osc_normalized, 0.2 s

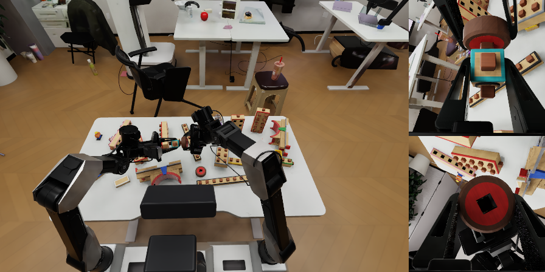R 376 -1 186, 33 61 -72, -91 1 -42, 52. L 372 44 186, 33 -92 -22, -64 -4 -77, 31. Camera -86 -54 804, 62 -4 -78, -4 -100 1

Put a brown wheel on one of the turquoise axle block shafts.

[0.001, 0.015, 0.002, 0.000, 0.000, 0.000, 0.78, 0.000, 0.000, 0.000, 0.000, 0.000, 0.000, 1.00]
